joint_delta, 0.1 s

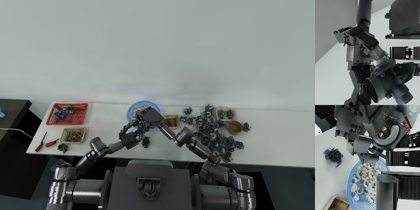R joints -66 103 -150 96 150 29 49, 443 97 293, -6 49 -87, -96 -28 -9, 21, tips -59 -78 126, -70 -116 136, -36 -112 119, -6 -90 64. L joints -106 -61 -58 129 -31 -63 1, 431 118 283, 52 -33 79, 25 -82 -51, 64, tips -58 71 137, -76 160 130, -35 143 124, -11 105 33. Camera -96 -32 1284, 57 3 -82, 4 -100 0

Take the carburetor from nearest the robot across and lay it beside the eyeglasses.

R500500500500500500500536t500511510i499499501m493482513 L500500500500500499501479t500500500i500500500m500500500r500500499
